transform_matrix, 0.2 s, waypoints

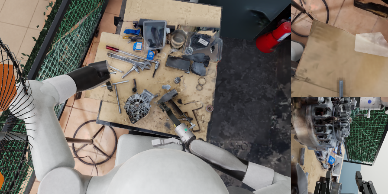R 338 -11 153, 69 66 -30, 22 20 96, 47. L 443 282 12, 0 -1 -100, 94 35 0, 21. Camera 159 43 1103, 21 3 -98, 14 -99 0
right matrix: -0.688 0.215 0.693 0.338 0.726 0.202 0.657 -0.011 0.002 0.955 -0.295 0.153; gripper: 0.047
left matrix: -0.348 0.937 0.003 0.443 0.937 0.348 -0.011 0.282 -0.011 -0.001 -1.000 0.012; gripper: 0.021

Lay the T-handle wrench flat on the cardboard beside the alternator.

right matrix: -0.694 0.215 0.687 0.338 0.720 0.207 0.662 -0.010 0.000 0.955 -0.298 0.153; gripper: 0.048
left matrix: -0.350 0.937 -0.006 0.442 0.937 0.350 -0.010 0.283 -0.007 -0.009 -1.000 0.012; gripper: 0.022
